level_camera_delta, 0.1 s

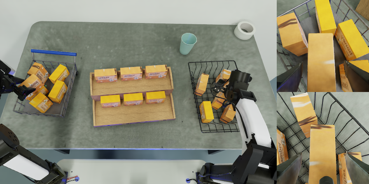R 430 760 368, 34 82 47, 81 -1 -58, 62. L -448 724 370, 38 81 46, 79 -2 -61, 63. Camera 883, 3 90 43, 100 -3 0

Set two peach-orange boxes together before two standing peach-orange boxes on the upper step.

R500503502501499501460 L500501502501499501460
